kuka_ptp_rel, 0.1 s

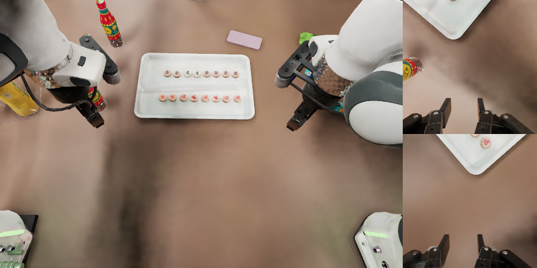R joints 26 -20 19 -156 9 138 -13, 278 -257 173, 0 0 -100, 75 -66 0, 42. L joints -55 -18 11 -154 4 136 2, 280 259 175, -3 1 -100, -76 -65 2, 41. Camera 0 0 700, 41 -2 -91, 0 -100 2

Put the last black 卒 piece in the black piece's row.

R: GRIP(41.3)
L: GRIP(41.3)
